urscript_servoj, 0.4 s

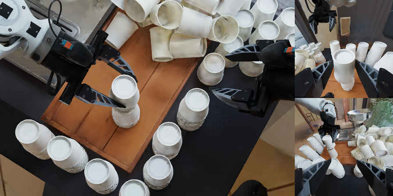R joints -29 -31 17 -98 57 24 42, 429 -60 188, 12 81 -57, 96 -25 -15, 70. L joints 13 -36 16 -75 -59 -24 -70, 377 117 146, -24 -87 -44, -96 28 -3, 49. Camera 143 28 959, 27 5 -96, 19 -98 0
servoj([-0.5019, -0.5335, 0.2891, -1.7125, 0.9952, 0.4237, 0.7372]) # right
rq_move(32) # right
servoj([0.2231, -0.6257, 0.2846, -1.3076, -1.0364, -0.4259, -1.2225]) # left
rq_move(97) # left

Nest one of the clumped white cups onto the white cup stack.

rq_move(28) # right
servoj([0.2488, -0.6096, 0.2879, -1.3136, -1.0625, -0.4372, -1.2179]) # left
rq_move(106) # left
